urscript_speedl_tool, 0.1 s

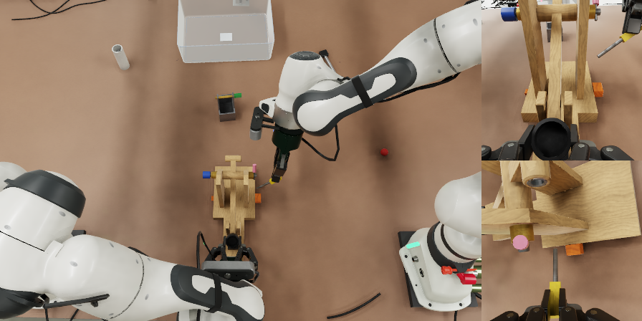R 88 1024 426, -17 87 -47, 11 49 86, 12. L -33 1072 257, 2 49 87, 100 -1 -2, 39. Camera 1154, -1 91 42, 100 1 0

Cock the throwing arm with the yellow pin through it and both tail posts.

speedl(in_tool([-0.012, -0.080, 0.103, 0.42, 0.26, 0.05]), a=5) # right
rq_move(255) # right
speedl(in_tool([0.000, 0.000, 0.000, 0.00, 0.00, 0.00]), a=5) # left
rq_move(254) # left
